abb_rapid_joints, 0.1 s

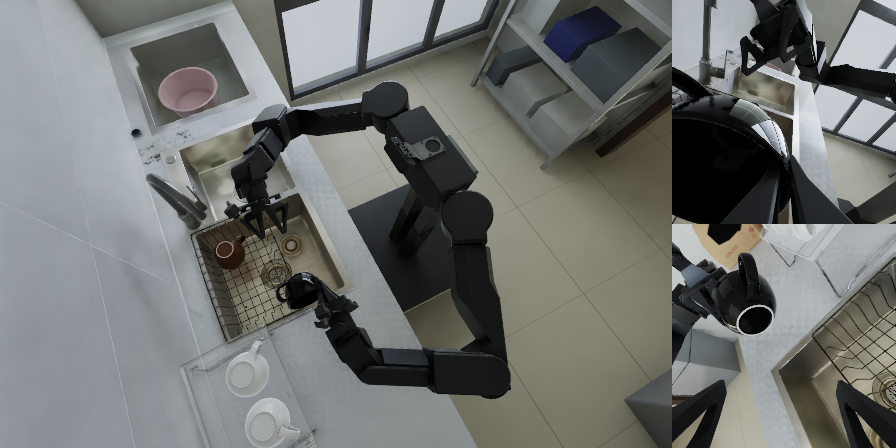R joints -71 28 50 -97 -111 -18 66, 577 0 401, 3 87 -50, 66 -39 -64, 86. L joints 71 -63 -72 93 116 -51 -39, 518 184 389, 4 -99 -16, -94 -9 34, 7. Torso joints 120. Base. Camera 563 361 1221, -17 -35 -92, -90 44 0
T_ROB_R: MoveAbsJ [-71.1,28.5,49.9,-96.8,-110.6,-18.5,65.9], vmax, fine, tool0;
T_ROB_R: g_MoveTo 85.7;
T_ROB_L: MoveAbsJ [71.2,-63.0,-71.6,92.6,116.4,-50.6,-38.9], vmax, fine, tool0;
T_ROB_L: g_MoveTo 7.1;
Set_torso [120.0];
Set_base [0.0,0.0,0.0];

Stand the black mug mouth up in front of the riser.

T_ROB_R: MoveAbsJ [-71.5,30.1,52.6,-97.2,-108.2,-19.6,67.8], vmax, fine, tool0;
T_ROB_R: g_MoveTo 43.4;
T_ROB_L: MoveAbsJ [73.9,-64.8,-73.2,90.6,117.3,-51.4,-47.1], vmax, fine, tool0;
T_ROB_L: g_MoveTo 0.0;
